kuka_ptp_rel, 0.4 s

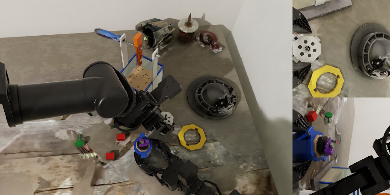R joints -2 -23 44 -98 -12 -1 11, 386 106 34, 54 82 -18, 83 -55 0, 53. L joints 94 142 77 -97 96 43 18, 492 52 44, 32 -36 -88, -74 -67 0, 61. Camera 150 59 777, 50 8 -86, 15 -99 0

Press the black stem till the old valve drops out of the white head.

R: PTP_REL {A1 -0.02, A2 0.05, A3 0.00, A4 0.10, A5 0.00, A6 -0.03, A7 0.00}
R: GRIP(12.3)
L: PTP_REL {A1 -0.98, A2 -0.26, A3 0.29, A4 -0.64, A5 1.21, A6 0.89, A7 0.50}
L: GRIP(62.3)
